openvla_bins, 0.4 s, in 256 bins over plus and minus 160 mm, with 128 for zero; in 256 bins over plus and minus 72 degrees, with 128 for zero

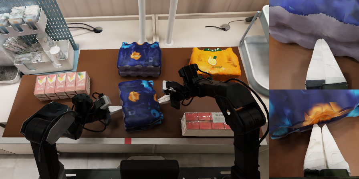R 112 54 896, -70 31 64, 8 -87 50, 0. L -68 82 884, 82 -17 55, 45 79 -42, 0. Camera 908, -6 -47 -88

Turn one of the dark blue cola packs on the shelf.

144 115 138 124 127 124 0 159 131 119 132 130 131 0
